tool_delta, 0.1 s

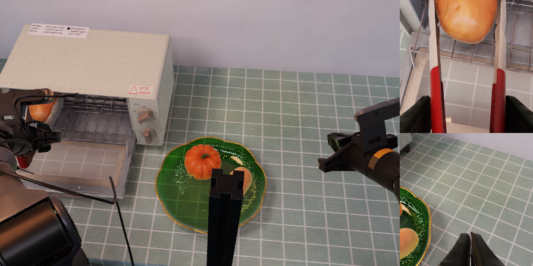R 249 684 476, -30 57 76, 93 1 36, 0. L -342 759 532, -3 81 58, 100 -1 7, 49. Camera 926, 0 81 58, 100 0 0

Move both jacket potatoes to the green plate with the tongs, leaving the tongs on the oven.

L455509472502499495457
